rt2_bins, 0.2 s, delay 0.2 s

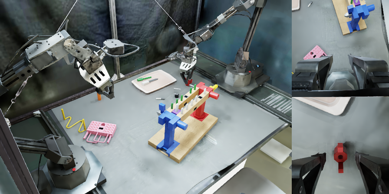R 167 -279 31, 2 0 -100, 39 -92 1, 46. L -11 295 304, -3 -46 -89, -100 9 -1, 29. Camera -573 586 755, 63 -49 -60, -62 -79 0

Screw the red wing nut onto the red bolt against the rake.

0 128 128 123 128 128 128 67 128 128 128 128 128 128 138
